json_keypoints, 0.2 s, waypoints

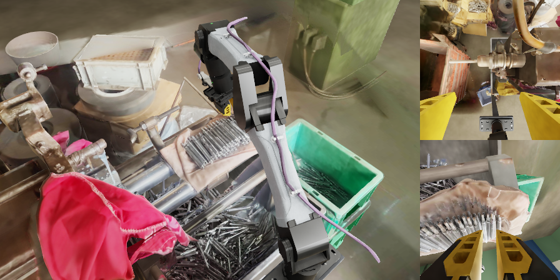R 428 -497 57, -18 -20 -96, -11 -97 22, 17. L 280 353 296, 46 -1 -89, 0 -100 1, 93. Camera -102 4 706, 53 -43 -73, -63 -78 -1
{"right": {"points": [449.2, -472.9, 172.5, 430.1, -479.2, 52.8, 426.0, -514.6, 60.9]}, "left": {"points": [224.6, 354.9, 402.7, 279.7, 296.8, 297.0, 280.2, 409.7, 295.5]}}

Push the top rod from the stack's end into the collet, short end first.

{"right": {"points": [445.2, -480.1, 160.9, 425.6, -490.0, 41.6, 420.6, -524.8, 50.8]}, "left": {"points": [224.5, 354.9, 402.8, 279.7, 296.7, 297.1, 280.1, 409.7, 295.6]}}
